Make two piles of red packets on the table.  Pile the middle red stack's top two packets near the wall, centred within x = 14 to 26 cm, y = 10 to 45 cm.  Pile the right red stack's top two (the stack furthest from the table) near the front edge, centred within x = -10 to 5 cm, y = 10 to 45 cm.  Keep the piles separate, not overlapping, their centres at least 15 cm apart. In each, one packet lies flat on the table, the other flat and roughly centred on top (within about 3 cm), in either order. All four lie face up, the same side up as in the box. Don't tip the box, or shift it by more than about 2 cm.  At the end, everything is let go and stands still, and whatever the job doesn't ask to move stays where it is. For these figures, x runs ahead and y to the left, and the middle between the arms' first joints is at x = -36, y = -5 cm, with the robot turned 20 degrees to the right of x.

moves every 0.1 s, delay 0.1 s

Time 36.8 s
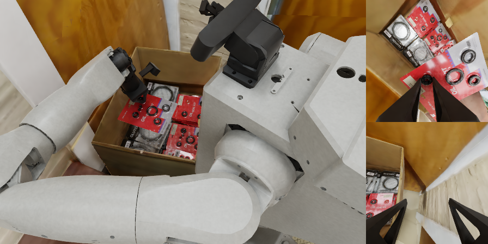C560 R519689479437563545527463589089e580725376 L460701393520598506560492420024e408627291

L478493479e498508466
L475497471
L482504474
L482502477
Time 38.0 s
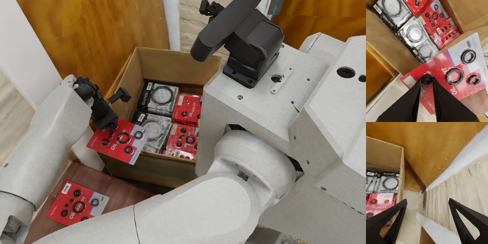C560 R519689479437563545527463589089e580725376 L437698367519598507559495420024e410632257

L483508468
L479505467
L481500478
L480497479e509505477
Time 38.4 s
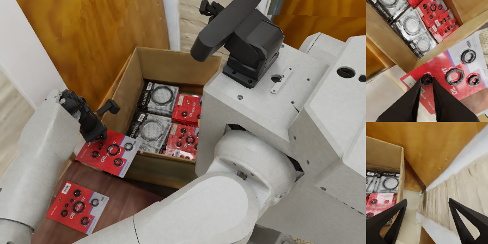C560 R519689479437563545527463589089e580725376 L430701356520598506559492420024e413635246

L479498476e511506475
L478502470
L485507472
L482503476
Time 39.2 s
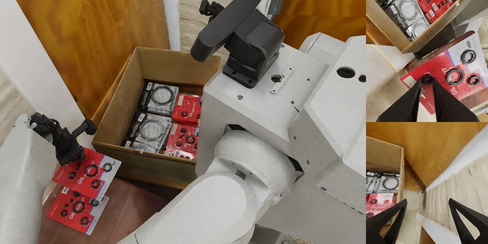C560 R519689479437563545527463589089e580725376 L415700338520598507559493420024e420634229

L480509476
L478511473
L483509478
L487517482
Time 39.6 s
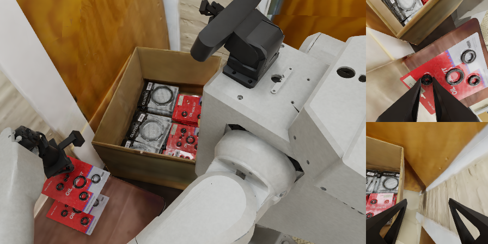C560 R519689479437563545527463589089e580725376 L407703330520598507559493420024e424633223

L488524484
L487530483e506511493
L491522486e505509495
L494528490
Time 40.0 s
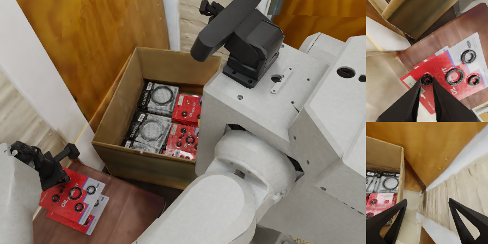C560 R519689479437563545527463589089e580725376 L403711324520598507559493420024e426635220

L497536492
L497536495
L500525498
L502520500
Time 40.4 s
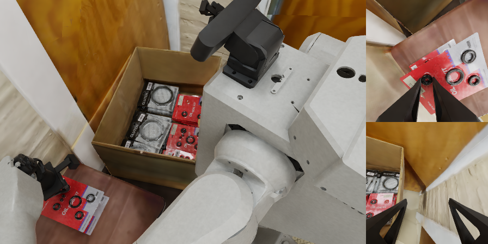C560 R519689479437563545527463589089e580725376 L400723321520598507560493420024e426638220

L501519501
L499518503
L500516502
L501512501e501510502
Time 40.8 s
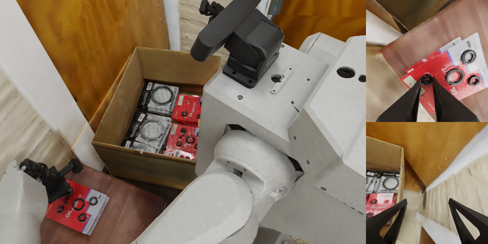C560 R519689479437563545527463589089e580725376 L400730321519598507560494420024e426640222

L501510501e502509501
L502511499
L503512499
L501508501
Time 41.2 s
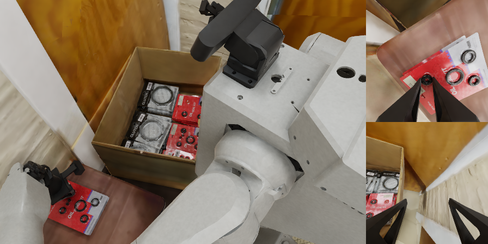C560 R519689479437563545527463589089e580725376 L401734321520598506560493420024e426643222

L500508502
L500505502
L500502501500500500524
L500499501500501500524
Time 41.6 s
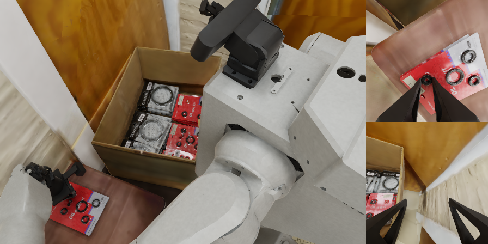C560 R519689479437563545527463589089e580725376 L401736321520598506560493420025e426644223

L500499501500501500521
L500499501501500501505
hold
hold
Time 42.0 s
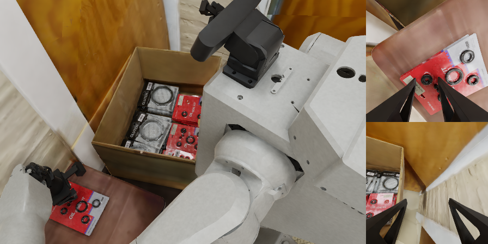C560 R519689479437563545527463589089e580725376 L401736321520598507560493420047e426644223

hold
hold
L500492500499499501500
L501483501498498501500
L503470500499496501500
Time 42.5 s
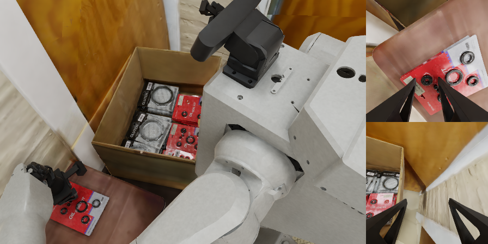C560 R519689479437563545527463589089e580725376 L402736321519598506560493421047e426643223

L500458502501494501500
L504449504501492500500
L508445506500492500500
L518448516501493501500
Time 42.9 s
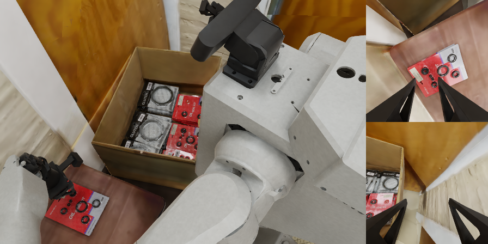C560 R519689479437563545527463589089e580725376 L403720322518598506567493426047e427639220

L524452524502493501500
L528468527501495500500
L527481527501497500500
L528488528501498500500
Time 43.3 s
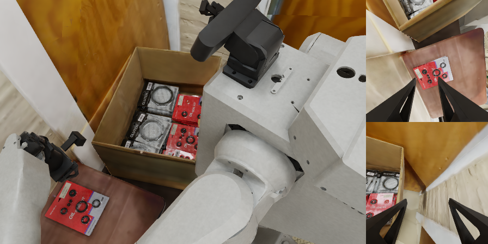C560 R519689479437563545527463589089e580725376 L411702331515598510574495433047e426636220

L520493518
L519496519e494510514
L521497523500499500500e492513518
L527501527500499500500
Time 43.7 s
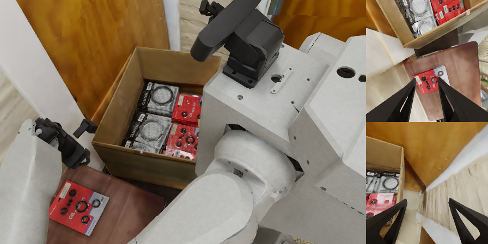C560 R519689479437563545527463589089e580725376 L418699339514598511576497435047e423638226

L526505519
L523502520
L522500523501499500500
L525500528501499501500
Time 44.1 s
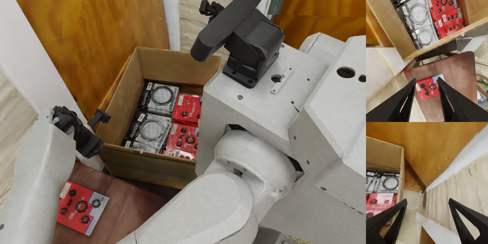C560 R519689479437563545527463589089e580725376 L427700347514598511577496436047e420642234

L522500521
L522499521503500498500
L522500523505498497500
L525499526504499497500
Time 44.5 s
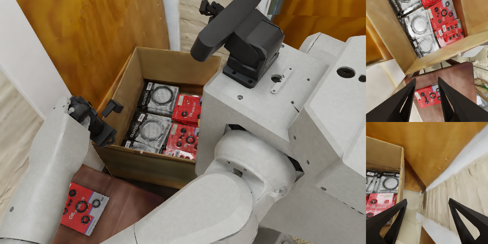C560 R519689479437563545527463589089e580725376 L437701356516598513577496436047e417644241

L517493526505499499500e484463524
L523491533506499498500e485468528
L529492537507498497500e486477531
L533494539508499496500e488488533
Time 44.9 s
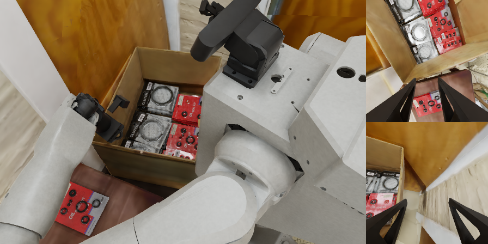C560 R519689479437563545527463589089e580725376 L442701362519597518578497438047e413637247

L525494528506500498500
L521498523504501498500
L523502522503499497500
L526505526503499497500
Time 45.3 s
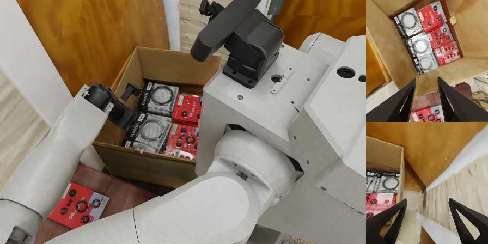C560 R519689479437563545527463589089e580725376 L452699374522594526579499438047e410634257

L522503518
L520503519502501499500
L521507523
L525510526501500499500
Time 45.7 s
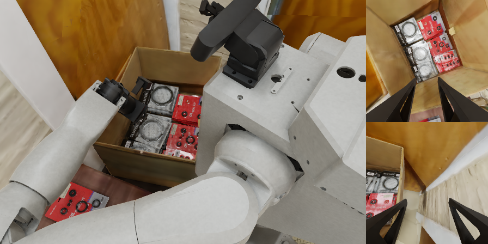C560 R519689479437563545527463589089e580725376 L460701382523593530579499439047e409636266

L522506518
L519508517
L518514520500500501500
L522518526
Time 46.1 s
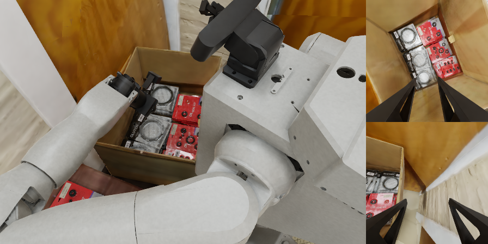C560 R519689479437563545527463589089e580725376 L467705390523592531579500439047e408637277

L523513516
L521514515499503499500
L516520517499502501500
L517526522498501502500
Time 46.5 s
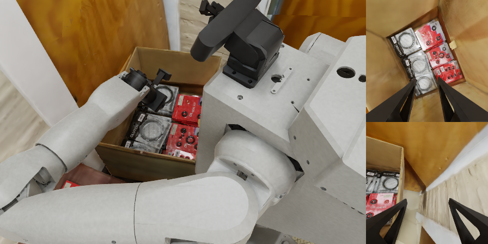C560 R519689479437563545527463589089e580725376 L475710398523593530578501438047e409640289

L520518513
L519518512498503500500
L514523515498502501500
L513529519498502502500
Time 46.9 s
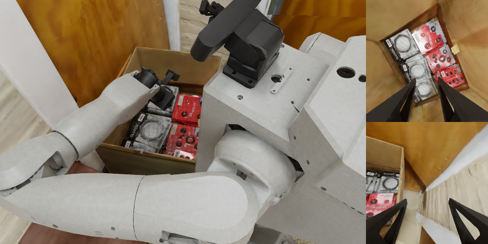C560 R519689479437563545527463589089e580725376 L481719404522594527577501436047e412644300

L516522511498503501500
L517522509498503501500
L513526513498503502500
L512532517498503502500
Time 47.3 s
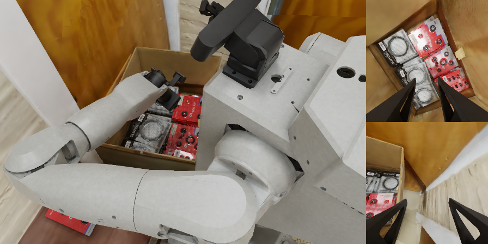C560 R519689479437563545527463589089e580725376 L485729409520595524575501433047e416649309

L513522511e512518517
L516522508498502500500e513520515
L515529509497502501500
L512534514498503502500
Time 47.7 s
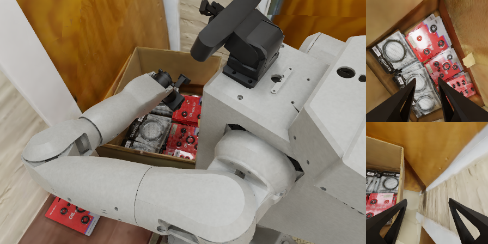C560 R519689479437563545527463589089e580725376 L489738413519596521573501431047e420654317

L513521511499503501500
L515520510498503500500e515521513
L513524511498503501500e518524513
L510529511498501502500
